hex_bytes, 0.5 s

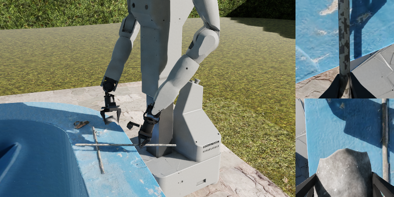R -208 790 1769, 12 88 -45, -97 0 -24, 71. L -36 834 1569, -33 94 1, 6 1 100, 13. Base. Camera 884, 0 34 94, 100 0 0

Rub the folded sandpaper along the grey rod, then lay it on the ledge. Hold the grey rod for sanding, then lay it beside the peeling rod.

8E284887480086D7F74929385A38466B87AEC37FFF800800800
